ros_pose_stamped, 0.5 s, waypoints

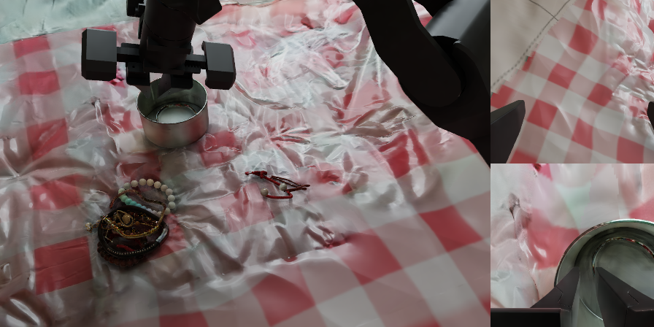R 558 -182 60, 38 8 -92, -46 -85 -26, 11. L 353 309 293, 78 1 -63, 1 -100 0, 86. Camera 125 16 465, 48 -41 -78, -64 -76 0
right_pose: {position: {x: 0.5580, y: -0.1817, z: 0.0603}, orientation: {x: -0.946, y: 0.259, z: -0.174, w: 0.092}}
right_gripper: {position: 0.0110}
left_pose: {position: {x: 0.3528, y: 0.3093, z: 0.2933}, orientation: {x: -0.902, y: -0.003, z: -0.431, w: 0.004}}
left_gripper: {position: 0.0860}

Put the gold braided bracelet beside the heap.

right_pose: {position: {x: 0.5598, y: -0.1813, z: 0.1071}, orientation: {x: -0.939, y: 0.256, z: -0.202, w: 0.106}}
right_gripper: {position: 0.0121}
left_pose: {position: {x: 0.3528, y: 0.3093, z: 0.2934}, orientation: {x: -0.902, y: -0.003, z: -0.431, w: 0.004}}
